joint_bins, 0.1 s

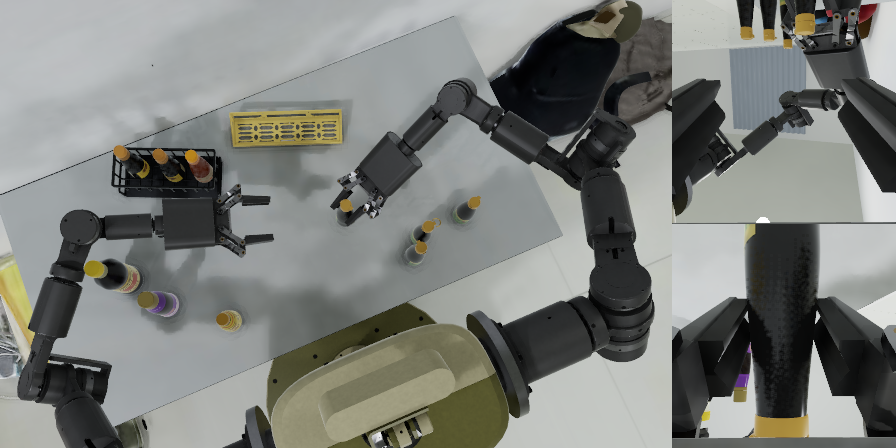R joints -42 62 35 -70 104 78 96, 373 -98 112, -24 75 -61, -95 -31 0, 35. L joints -131 -69 140 -78 -117 70 -99, 393 58 243, -28 -93 -24, 96 -29 0, 62. Camera 121 34 1503, 17 -7 -98, -39 -92 0

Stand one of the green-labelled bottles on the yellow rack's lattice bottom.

130 136 132 137 119 120 135 0 128 128 128 128 128 128 128 208
